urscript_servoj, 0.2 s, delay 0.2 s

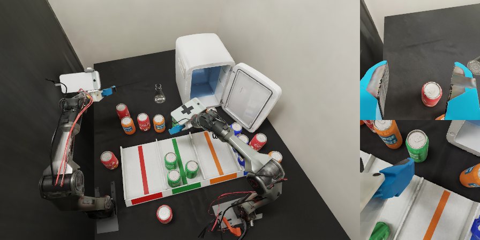R joints 19 93 -83 2 47 137, 369 -18 162, 47 35 -81, 59 -81 0, 88. L joints 78 85 -85 0 39 137, 508 354 301, 82 8 -57, 9 -100 -1, 74. Camera -131 -11 971, 56 -2 -83, -1 -100 2
servoj([0.3370, 1.6174, -1.4546, 0.0375, 0.8285, 2.3978]) # right
rq_move(7) # right
servoj([1.3608, 1.4901, -1.4810, 0.0011, 0.6827, 2.3905]) # left
rq_move(48) # left

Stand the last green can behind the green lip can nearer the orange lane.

servoj([0.2569, 1.7392, -1.5708, 0.0701, 0.8834, 2.3392]) # right
rq_move(4) # right
